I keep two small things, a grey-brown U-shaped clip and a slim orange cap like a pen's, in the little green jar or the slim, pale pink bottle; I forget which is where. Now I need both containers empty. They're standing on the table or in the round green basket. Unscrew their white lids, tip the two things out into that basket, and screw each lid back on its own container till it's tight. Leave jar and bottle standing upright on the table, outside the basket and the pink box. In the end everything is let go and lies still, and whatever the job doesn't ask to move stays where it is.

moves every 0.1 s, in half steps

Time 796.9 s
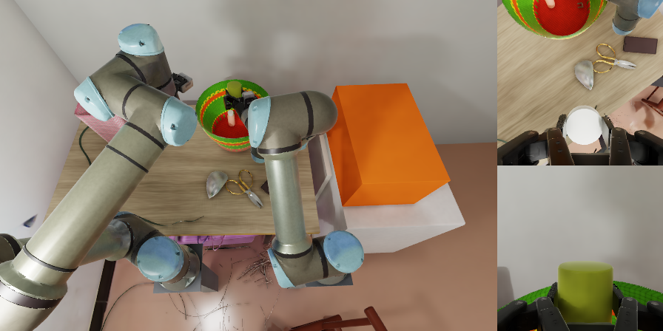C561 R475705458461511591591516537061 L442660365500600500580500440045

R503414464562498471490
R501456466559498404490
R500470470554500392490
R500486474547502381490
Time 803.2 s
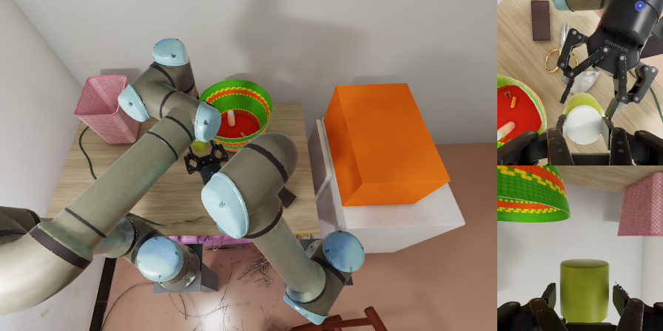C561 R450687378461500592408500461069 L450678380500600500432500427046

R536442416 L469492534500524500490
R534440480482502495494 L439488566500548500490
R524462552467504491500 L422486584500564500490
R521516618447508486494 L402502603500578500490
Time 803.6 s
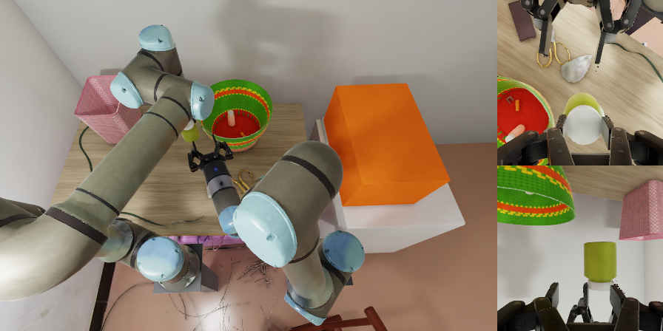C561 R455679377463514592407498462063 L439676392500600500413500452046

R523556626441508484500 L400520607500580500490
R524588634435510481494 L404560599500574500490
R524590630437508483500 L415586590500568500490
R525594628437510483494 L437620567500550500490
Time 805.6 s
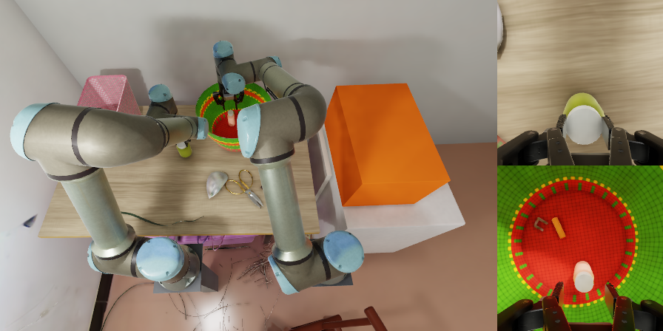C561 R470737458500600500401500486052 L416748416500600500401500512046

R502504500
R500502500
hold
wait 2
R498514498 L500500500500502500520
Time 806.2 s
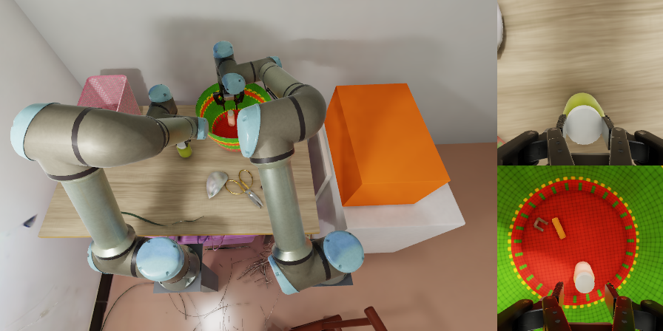C561 R470738458500600500401500486052 L416748416500600500401500512046

R498526498 L500498500500502500520
R498538498500500500493 L500498500500502500520
R498540498500500500493 L500500500500500500514
R498532498500500500491
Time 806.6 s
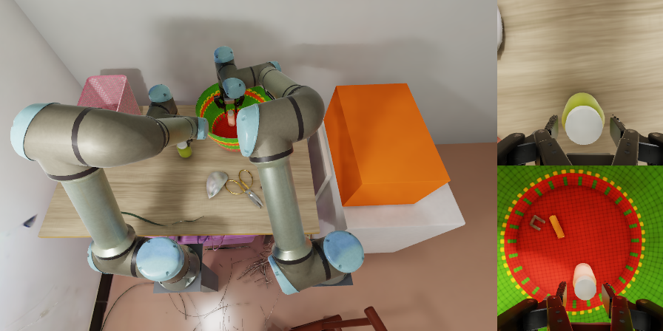C561 R470744458500600500401500486045 L416748416500600500401500512065

R498522498
R498510498500498500492
R498506498500498500494
R498502498500498500489
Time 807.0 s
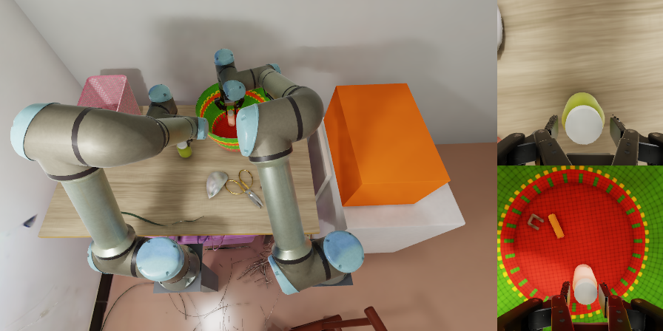C561 R470745458500600500401500486037 L416748416500600500401500512065

R498500498500500500494
R498500498500500500463
R498500498500500500468
R498498500500500500470
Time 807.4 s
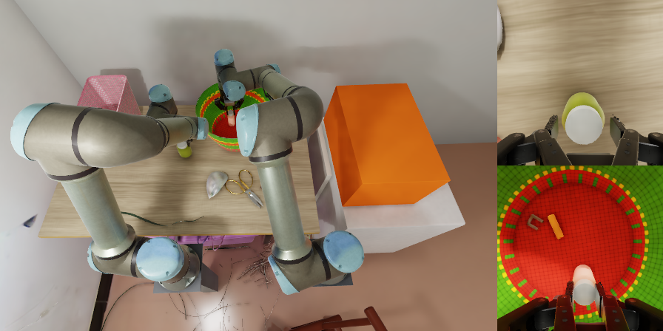C561 R470746458500600500401500486027 L416748416500600500401500512065

R500498500500500500473
R500498500500500500473
R500498500500500500473
hold
R500476500 L500476500
R500452500 L500454500
R500406500 L510410501510502497500
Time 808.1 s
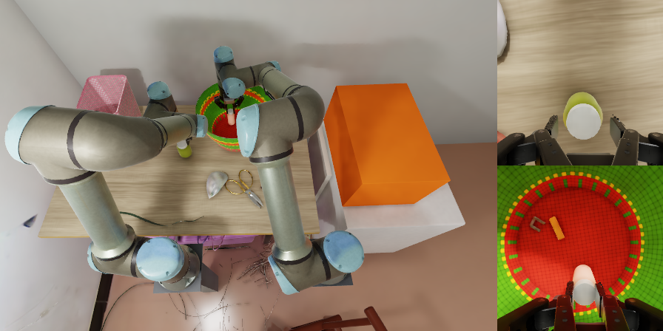C561 R470741457500600499401500486027 L416743416500600500401500512065

R498378500 L520386499521504492500
R496352494 L544366497548512481500
R495348488502504500490 L560364496566518475500
R492344473502506500490 L575376496585522468500
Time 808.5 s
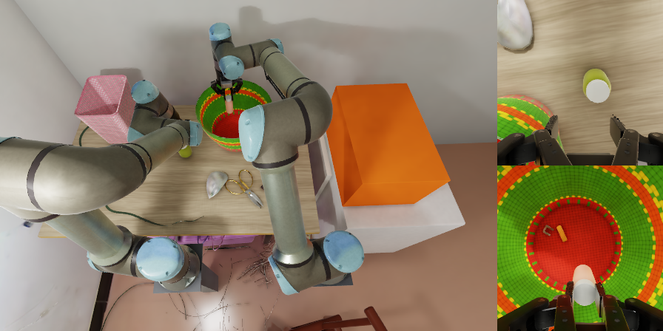C561 R469715455500600499401500487027 L424720416513594530403507521065

R489348461500510500490 L579386496589522466500
R483356439500512500490 L579406494589522466500
R485412455500510500490 L551440494556516478500
R482418445502510500490 L546452495552514480500
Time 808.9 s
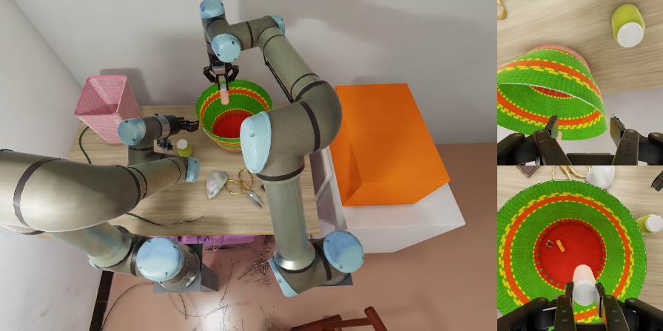C561 R466693447500600500400500493027 L436704415534566567408510537065

R490456467500506500490 L528468498535510487500
R479434428500514500490 L546456495552512480500
R487470453500510500490 L532468496537510487500
R476448418500516500490 L547458493552514480500
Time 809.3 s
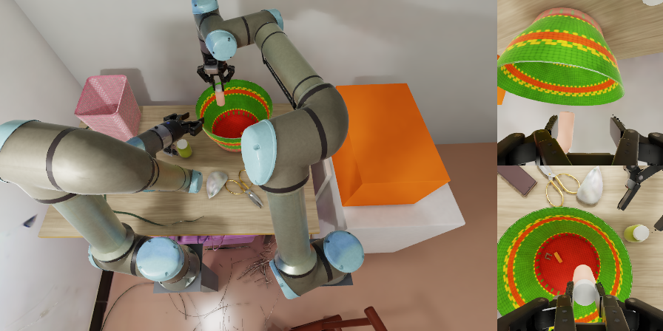C561 R464684437500600500400500500027 L443697414545541579412508546065

R487470455500508500490 L533468494537510485500
R479466428500514500490 L543462493548512481500
R479478428500514500490 L547456491550512482500
R478478424500514500490 L545460493545512483500
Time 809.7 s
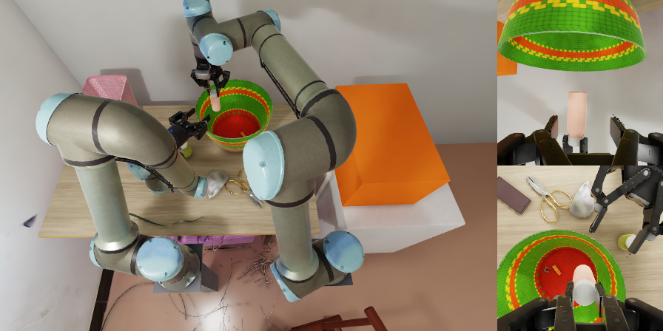C561 R460679424500600499400500509027 L451689413555510583416502555065

R486484449500510500490 L533474494529508488500
R496494478 L512490499512504495500
R497496490 L506496500506502496500
hold
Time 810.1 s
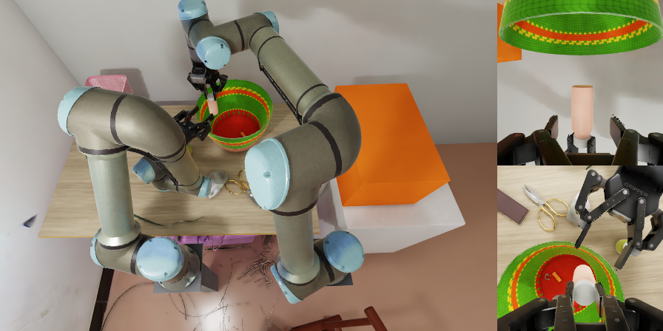C561 R459678420500600499401500512027 L454687413557500582418500557065

hold
hold
hold
L509500513
L516500523
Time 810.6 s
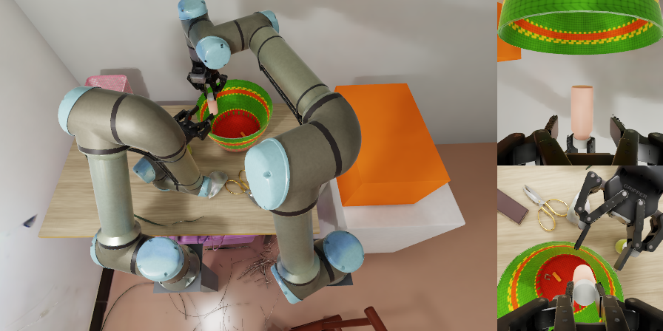C561 R459677420500600499401500512027 L454687414557500582418500557065

L529500538500500500496
L533498545
L531498540500500500485
L524500532500500500488
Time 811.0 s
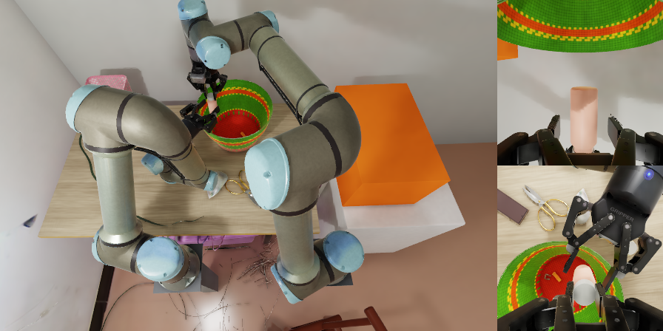C561 R458677420500600499401500512027 L460686421557500582418500557055

L513502515498500500478
L505500508498500500488
L500500500500500500460
L500498500500500500461
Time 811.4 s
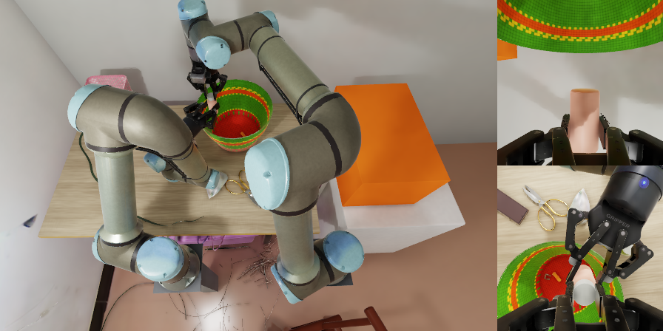C561 R458677420500600499401500512027 L461686423557500582418500557036

L500498500500500500463
L502500500500500500465
L500500500502500500465
L500500500502500500465
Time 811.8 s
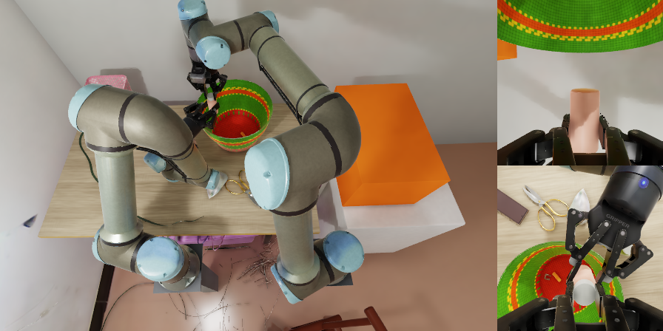C561 R458677420500600499401500512027 L461686423557500582418500557035

hold
hold
R502502500500482500490
R502502500500464500490
R500500500500430500490
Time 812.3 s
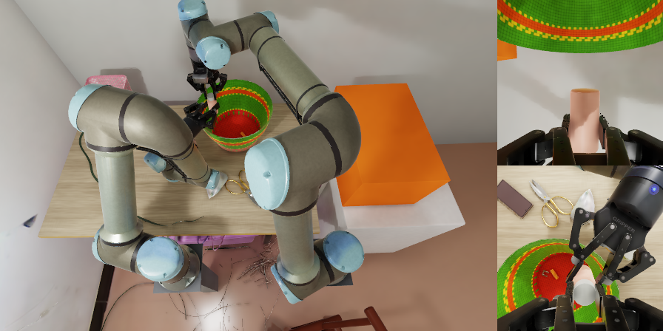C561 R458678420500600499400500497027 L461687423557500582418500557035

R500500498500410500490
R500500498500392500490
R500500498500388500490
R500498498500388500490
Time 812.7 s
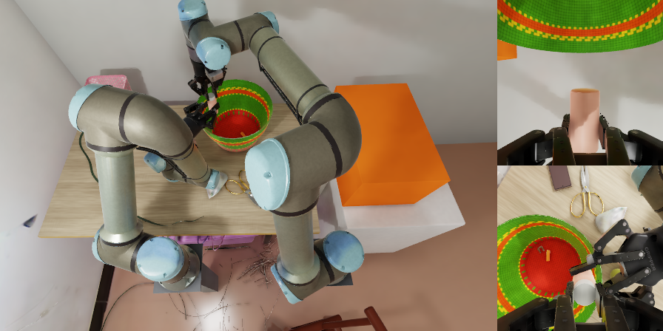C561 R458678420500600500423500436027 L461687423557500582418500557035

R500498498500388500490
R500496498500400500490
R500494500500410500490
R500490500500432500490
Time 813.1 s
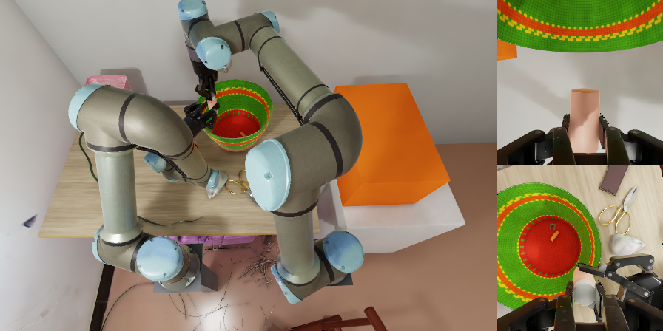C561 R458677419501600500474500403027 L461686423557500582418500557035

R500486500500446500490
R502488500500472502490
R502494500500488502490
hold
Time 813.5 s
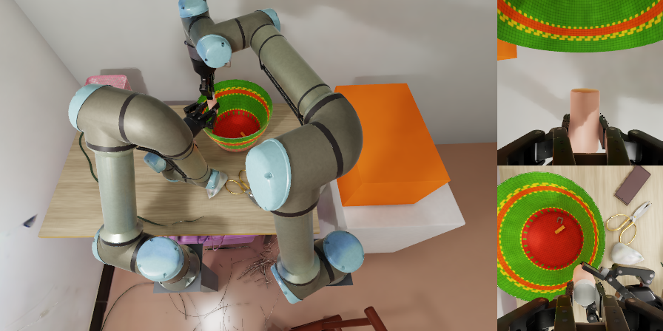C561 R458676419500600500492500400027 L461686423557500582418500557035

hold
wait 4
R498470500
R498442500
R456422499
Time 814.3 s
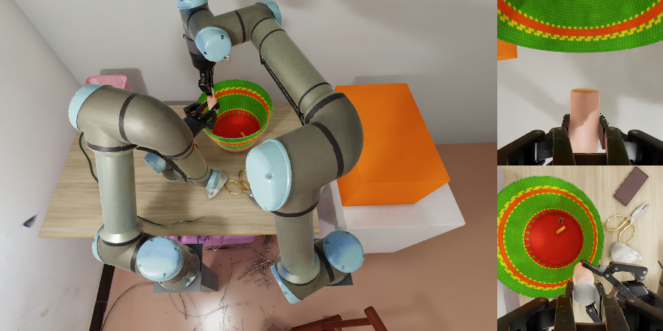C561 R458669420500600500492500400027 L461686423557500582418500557035

R416426496
R400450495
R420472496
R456496497
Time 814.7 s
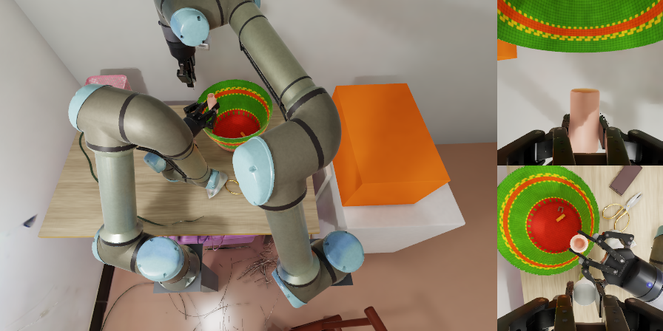C561 R443660419499600500492500400027 L461686423557500582418500557035

R480500499
R498504500
hold
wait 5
R514506499
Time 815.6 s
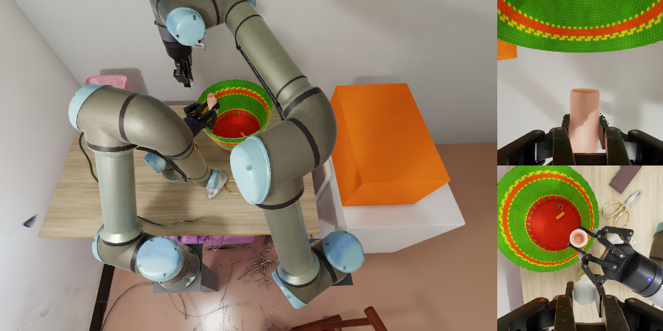C561 R442660419500600500492500400027 L461686423557500582418500557035

R530510500
R560518502
R578520504
R578540504
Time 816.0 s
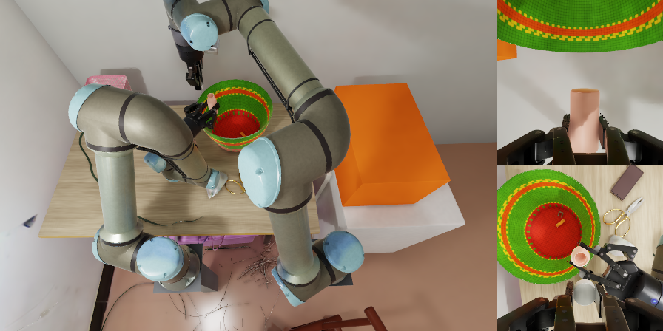C561 R452664419500600499492499400027 L461686423557500582418500557035

R564552503
R536554503
R518544501
R504530500
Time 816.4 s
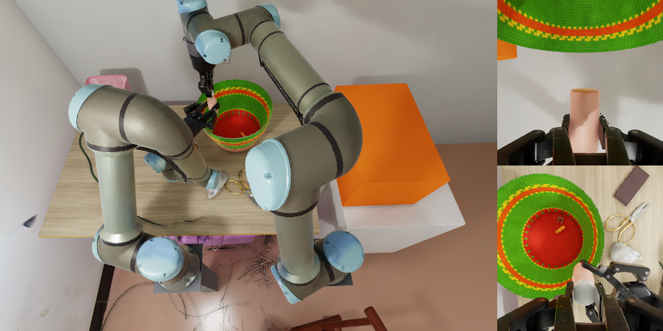C561 R458674419500600499492499400027 L461686423557500582418500557035

R504522500
R504514500500510500490
R502514500500518500490
R502512500500538500490
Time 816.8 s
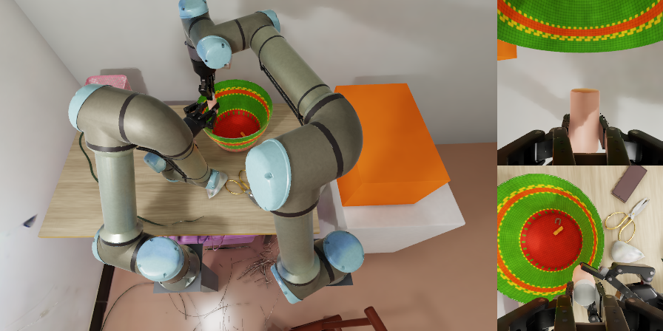C561 R458677419500600500485500401027 L461687423557500582418500557035

R502512500500554500490
R502508500500574500490
R500506500500582500490
R502504500500592500490
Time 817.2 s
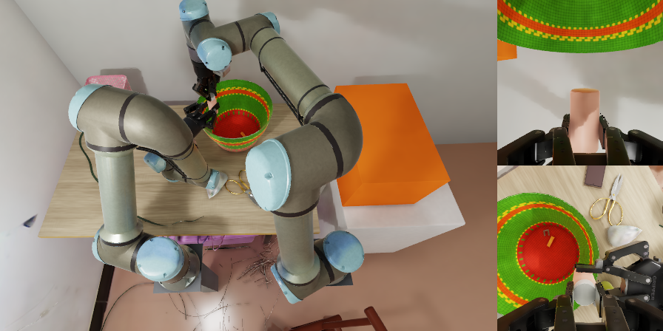C561 R458678420500600500443500418027 L461687423557500582418500557035

R502502500500600500490
R502502500500604500490
R502502498498604500490
R502502498498596500490
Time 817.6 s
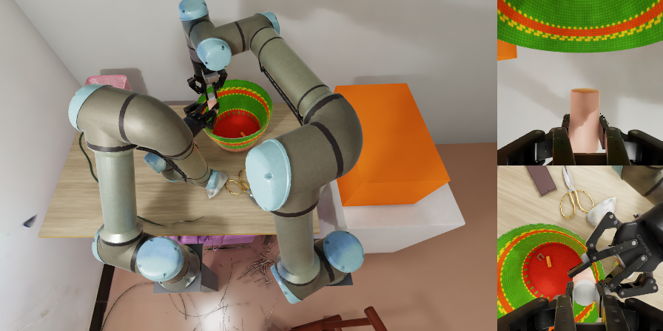C561 R458678420500600500405500469027 L461686423557500582418500557035

R500502498498588500490
R500502500500568500490
R500502500500554500490
R500504500500540500490
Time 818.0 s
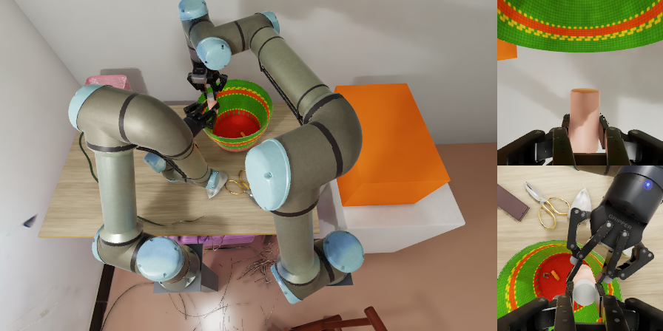C561 R458677420500600500401500512027 L461686423557500582418500557035

R500502500500536500490
R500500500500500500490
R500500500500500500490
hold
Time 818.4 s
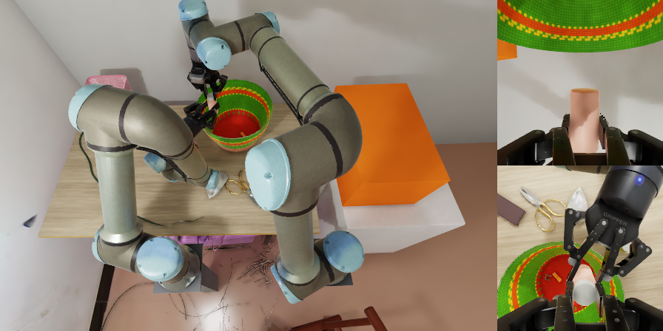C561 R458677420500600500402500518027 L461686423557500582418500557035

R500500500500510500490
hold
hold
R500500500500506500490
R500500500500512500490
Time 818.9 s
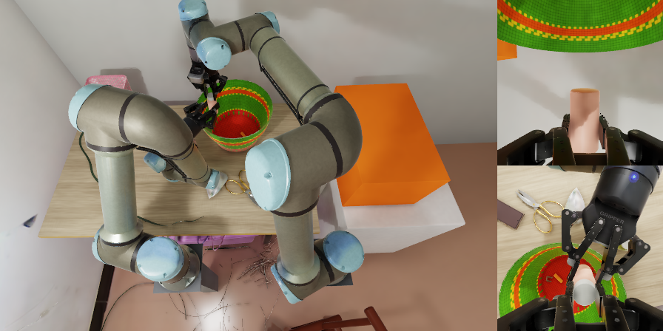C561 R459678420500600500402500522027 L461686423557500582418500557035

R500500500500510500490 L500500500498500500514
L500500500500500500513
L487498481500500500529
L475498462500500500524
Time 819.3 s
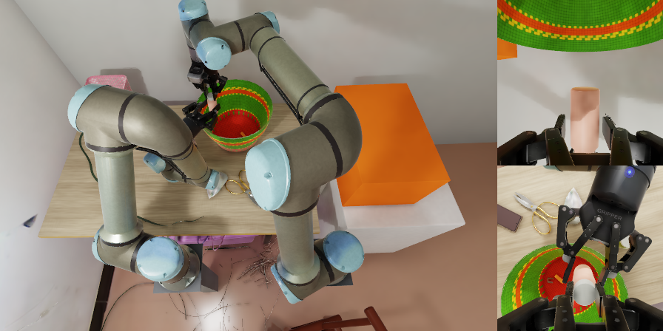C561 R459677420500600500403500525027 L460686421557500582418500557053

R522504498 L458470441498500500533
R546506495 L453438434500500500524
R593510493500498500490 L464408447500500500524
R619510491 L478404468500500500514
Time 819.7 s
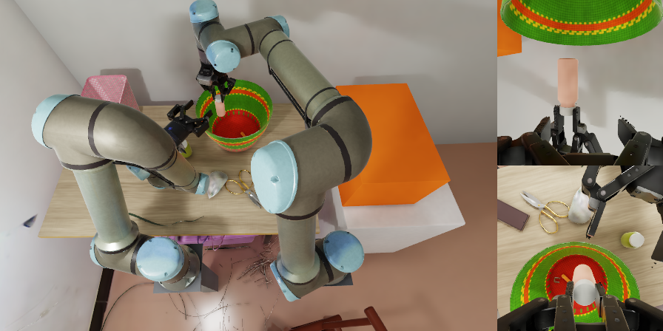C561 R469679419500600500403500524027 L453675411557500582418500557085

R647516489 L491424487500500500505
R651516489500498500490 L493450491
R657524490 L498482496
R653532489500496500490 L498492498
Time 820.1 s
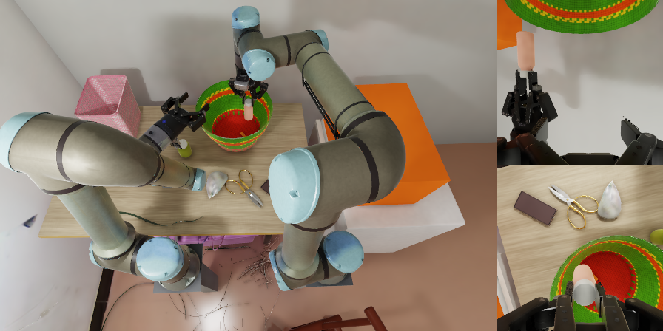C561 R496683417500600499403500523027 L452666409557500582418500557087

R649548489
R645558489
R635580490502498500490
R625594489
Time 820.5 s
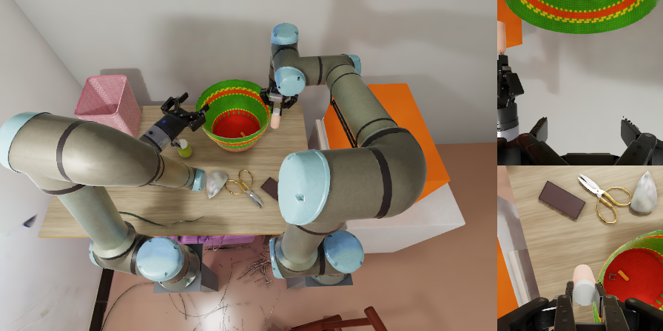C561 R521696415500600500402500521027 L452666409557500582418500557087

R603616492
R589626493500498500490
R563642495
R546648495
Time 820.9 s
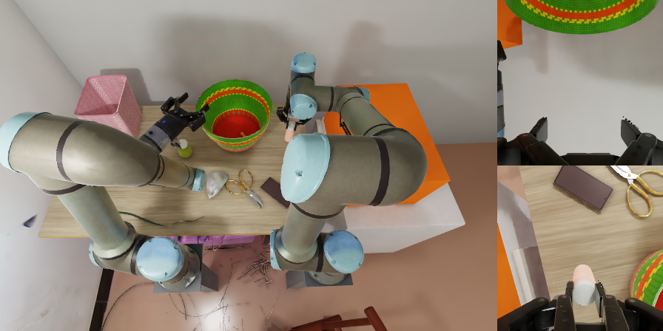C561 R536719414500600500402500520027 L452666409557500582418500557087

R522648498
R512642499
R504608498
R504578498
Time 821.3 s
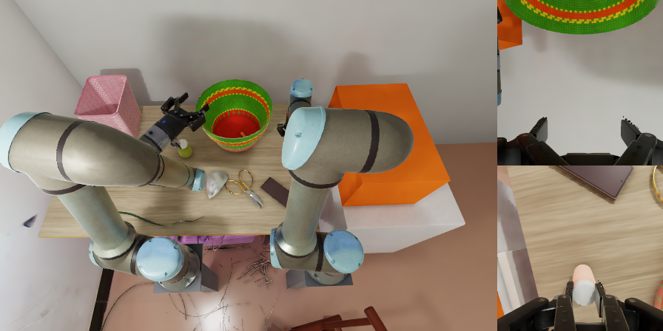C561 R538742413500600500402500520027 L452666409557500582418500557087

R502540498
R502528498
R502510500
R502506500
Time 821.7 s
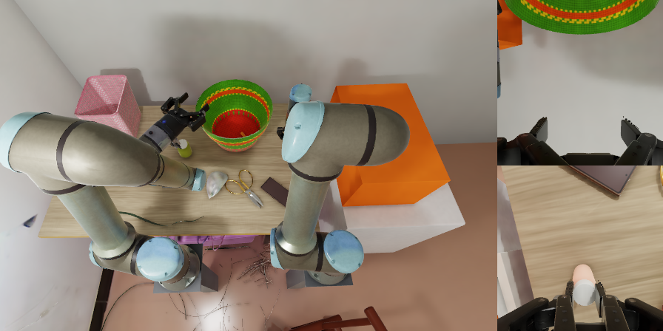C561 R538747413500600500402500520027 L452666409557500582418500557087

hold
hold
R502500500500500500517
R502500500500500500517
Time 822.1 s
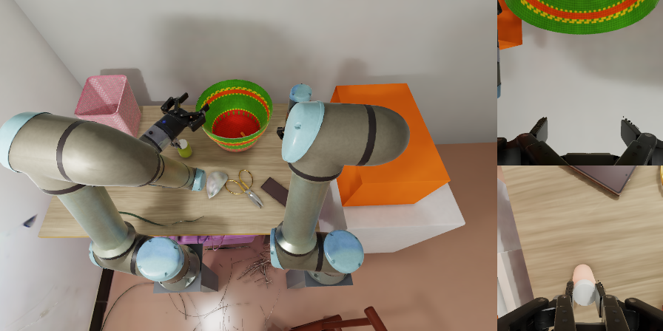C561 R538747413500600500402500520031 L452666409557500582418500557087

R502488500500500500517
R502478500500500500510
R502444500
R502418500
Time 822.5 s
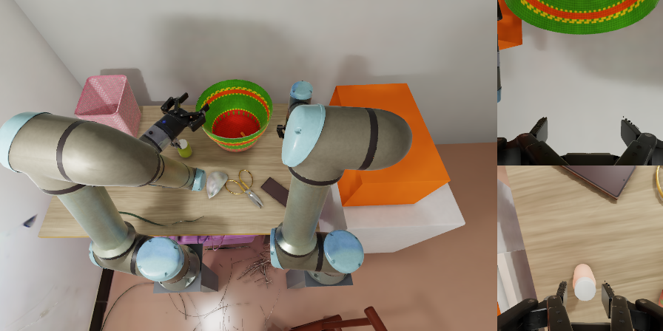C561 R538741413500600500402500520044 L452666409557500582418500557087

R502392502
R502384502
R500402502
R500422502
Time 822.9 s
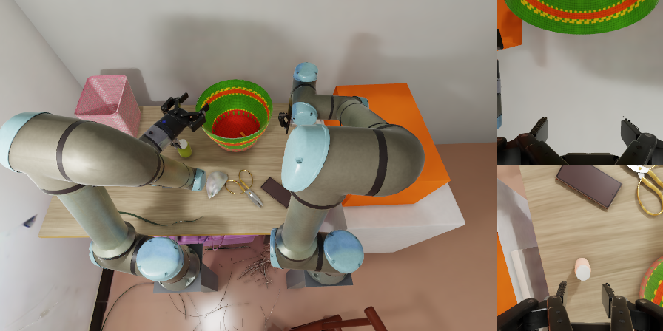C561 R538723413500600500402500520044 L452666409557500582418500557087

R500462502
R500480502
R500498500
hold
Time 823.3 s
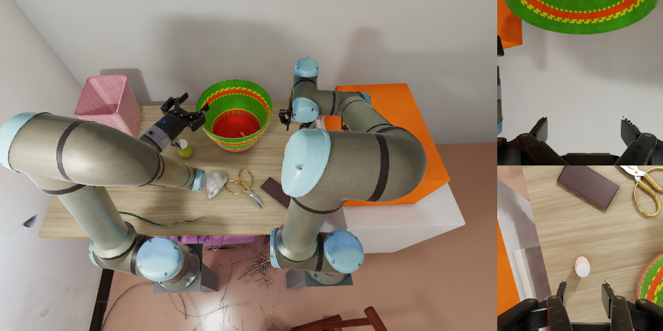C561 R538720413500600500402500520044 L452666409557500582418500557087

hold
hold
hold
hold
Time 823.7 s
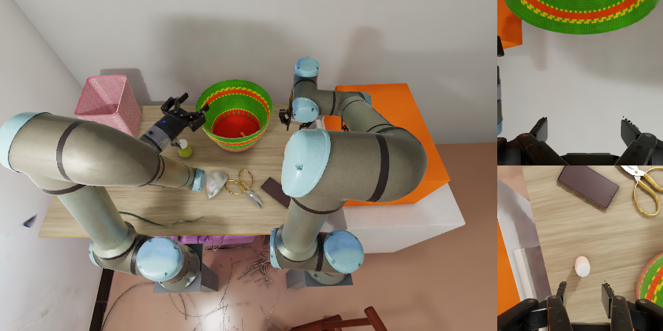C561 R538719413500600500402500520044 L452666409557500582418500557087

hold
hold
hold
hold
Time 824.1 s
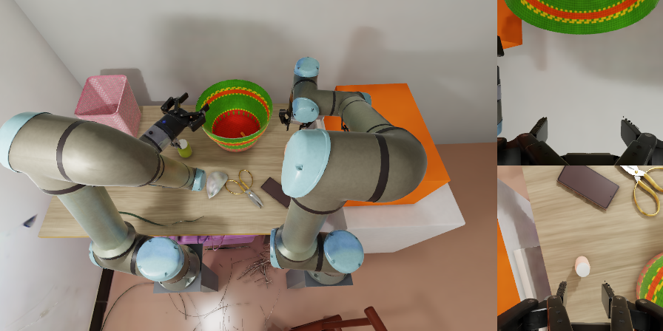C561 R538719413500600500402500520044 L452666409557500582418500557087

hold
hold
hold
hold
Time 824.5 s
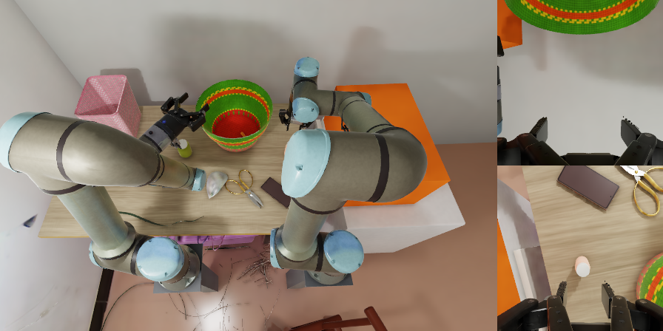C561 R538719413500600500402500520044 L452666409557500582418500557087

done
